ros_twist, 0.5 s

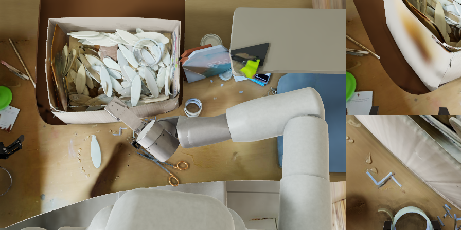R 289 95 28, 21 26 -94, 77 -64 0, 45. L 262 444 143, 75 -31 -58, -38 -92 -1, 70. Camera 104 -7 1080, 23 0 -97, 2 -100 0

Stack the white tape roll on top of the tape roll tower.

right_twist: {linear: {x: 0.009, y: -0.016, z: 0.067}, angular: {x: 0.00, y: 0.00, z: 0.00}}
right_gripper: {position: 0.034}
left_twist: {linear: {x: 0.000, y: 0.000, z: 0.000}, angular: {x: 0.00, y: 0.00, z: 0.00}}
left_gripper: {position: 0.070}
